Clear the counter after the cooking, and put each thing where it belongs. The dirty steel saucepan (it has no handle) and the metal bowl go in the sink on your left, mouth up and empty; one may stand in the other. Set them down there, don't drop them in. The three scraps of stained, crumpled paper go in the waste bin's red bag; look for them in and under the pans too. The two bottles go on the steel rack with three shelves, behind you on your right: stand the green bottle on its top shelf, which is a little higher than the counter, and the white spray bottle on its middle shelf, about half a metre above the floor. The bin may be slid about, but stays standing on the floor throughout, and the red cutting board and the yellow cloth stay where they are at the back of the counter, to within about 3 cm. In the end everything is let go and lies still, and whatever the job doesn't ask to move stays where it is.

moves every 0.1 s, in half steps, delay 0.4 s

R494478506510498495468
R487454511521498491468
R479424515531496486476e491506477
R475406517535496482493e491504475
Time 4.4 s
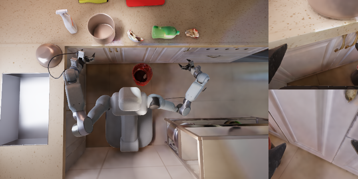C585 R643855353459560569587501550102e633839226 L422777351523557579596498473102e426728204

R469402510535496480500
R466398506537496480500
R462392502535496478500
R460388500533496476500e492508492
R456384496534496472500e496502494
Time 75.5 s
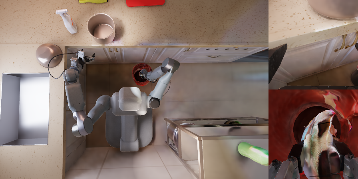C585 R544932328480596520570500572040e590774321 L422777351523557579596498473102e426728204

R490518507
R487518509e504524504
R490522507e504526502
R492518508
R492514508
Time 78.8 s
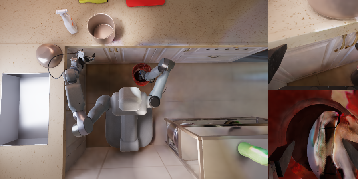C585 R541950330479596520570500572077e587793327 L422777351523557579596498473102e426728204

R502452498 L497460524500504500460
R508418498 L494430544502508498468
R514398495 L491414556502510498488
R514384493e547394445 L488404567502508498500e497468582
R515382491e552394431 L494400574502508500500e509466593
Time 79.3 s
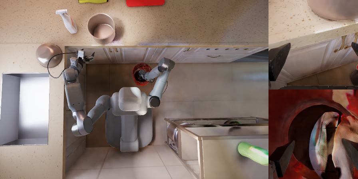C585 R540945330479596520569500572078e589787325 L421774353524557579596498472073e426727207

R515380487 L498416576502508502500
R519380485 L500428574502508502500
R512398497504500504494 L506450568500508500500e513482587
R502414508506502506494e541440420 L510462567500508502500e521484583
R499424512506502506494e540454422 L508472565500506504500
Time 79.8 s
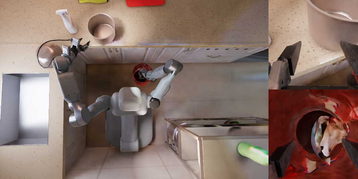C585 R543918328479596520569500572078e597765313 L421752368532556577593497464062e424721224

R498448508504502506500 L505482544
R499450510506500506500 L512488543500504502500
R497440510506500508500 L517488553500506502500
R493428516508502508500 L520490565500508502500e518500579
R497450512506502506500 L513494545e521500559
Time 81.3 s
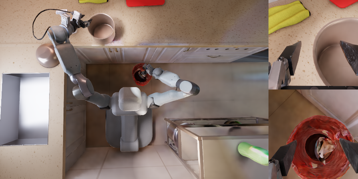C585 R539868334463587532568502573071e613739266 L429741400540558571588499452062e429720263

R493426520509502511500e521512439
R497448516508500506500e518514457
R495448516510500507500
R493438516510502509500
R493426518509502511500
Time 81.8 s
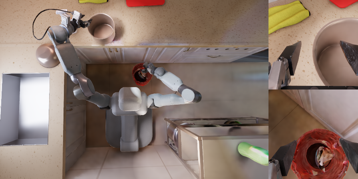C585 R537855337457583537569503573071e615738254 L429741400540558571588499452062e430720264

R497448514508500508500
R499446516508502508500
R497438514509502511500
R495424518511500511500
R497448512508500508500e494496472
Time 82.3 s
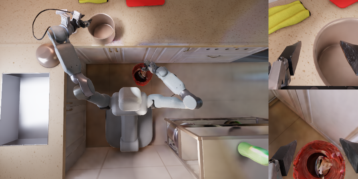C585 R534839340452576543568502573071e618740242 L429741400540558571588499452062e430720264

R499446514508502508500e489494473
R499438514508502508500
R499424518511502511500
R499446514510502507500
R497446512508500508500
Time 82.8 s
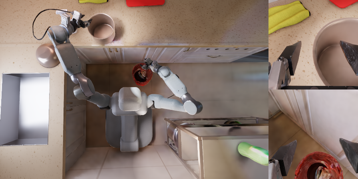C585 R532826342446569548568502573071e619742235 L429741400540558571588499452062e430720264

R495436512509500511500
R497418518513500513500e495504476
R497442512510500509500e491496481
R503446514508502506500
R499438512510500509500
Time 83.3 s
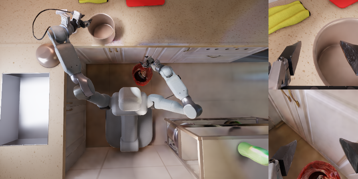C585 R532812345442562553568502573071e618743229 L429741400540558571588499452062e430720264

R499422516511500511500
R497442512510500509500
R499442512510500509500
R497432512509500511500
R499418516513500513500 Le510498503
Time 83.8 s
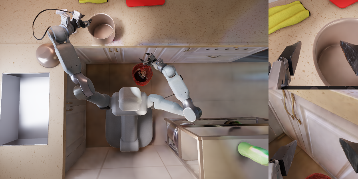C585 R531796348437553557568502573071e618744225 L429741400540558571588499452062e430720264

R501444510510500509500 Le510498503
R501444510510500509500
R499432512511500511500
R499418514513500513500
R501444510510500509500
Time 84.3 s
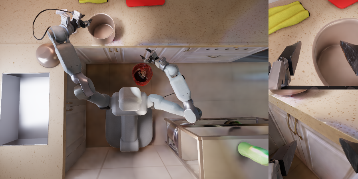C585 R530781351433543561568501573071e619745223 L429741400540557571588499452062e430720264

R501442510510500509500
R501432510511500511500
R503420514513500513500
R503444510507500510500
R503446510508500508500
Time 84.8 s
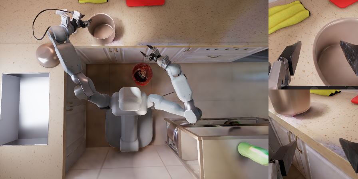C585 R530766354430532565568501573071e620747223 L429741400540558571588499452062e431719264

R503444510510500509500
R503442510511500511500
R504454508508500508500
R504464506506500506500
R504468506506500506500e510508509
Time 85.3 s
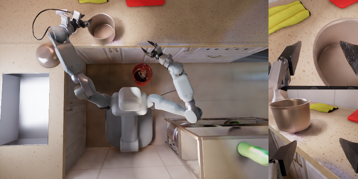C585 R530751356429521567568500573071e621747223 L429741400540558571588499452062e431719264

R504476506504500504500
R504480506
R502482504502500504500
R502484502
R502484504504500504500
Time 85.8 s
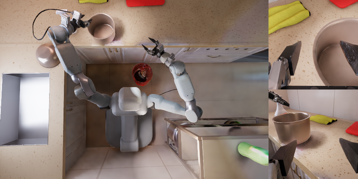C585 R531742357427513568568500573071e622748225 L429741400540558571588499452062e431719264

R504482504
R504490504
R504496502
hold
hold
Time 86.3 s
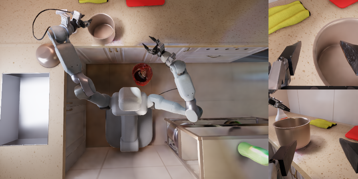C585 R531737358427510568568500573071e622748225 L429741400540558571588499452062e431719264

hold
L503528512
L507554524
L507562522
L509562521
L511562523
L511562519
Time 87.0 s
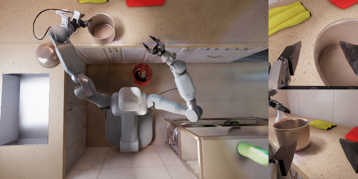C585 R531737358427509568568500573071e622748226 L429743402540557572588500452062e431720265

L509548513e482506505
L505534510e478506501
L508518506500502500460
L504508502500502500460
L500502500500500500460
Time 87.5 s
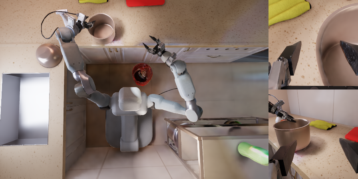C585 R531736358427509568568500573071e622748226 L431758407539558572588500452062e430720268

L500500500500500500468
L500500500500500500480
L500500500500500500492
L500502500500500500493
L500500500500500500493
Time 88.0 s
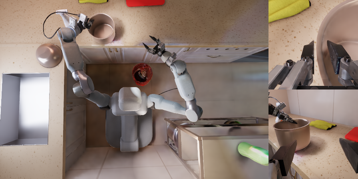C585 R531736358427509568568500573071e622748226 L432761408540558571587499451015e428721268

L500480500
L500460500
L500430500
L502408502
L500416504
L502432504
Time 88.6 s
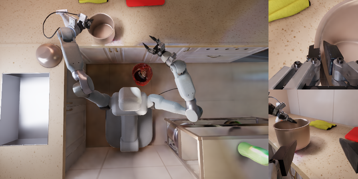C585 R531736358427509568568500573071e622748226 L432760408540558571587499452008e428721268

L502462502
L504478500
L504488498
L504490498
L504490498
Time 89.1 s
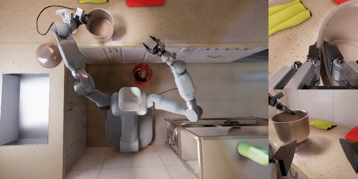C585 R531737358427509568568500573071e622748226 L431746408540558571588499452008e429722271

L504490498
L504490498
L502490500
L500492500
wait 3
L479494479500496500493
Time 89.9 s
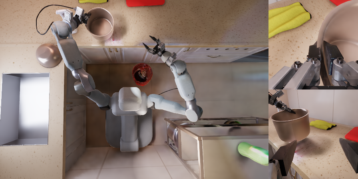C585 R531737358427509568568500573071e622748226 L432744408540558571587500451008e429722271

L458488458500494500493
L454486459500494500493
L454490459498492500493
L453494453498492500493
L449488447500492498493
L447490447500492498493e502492460
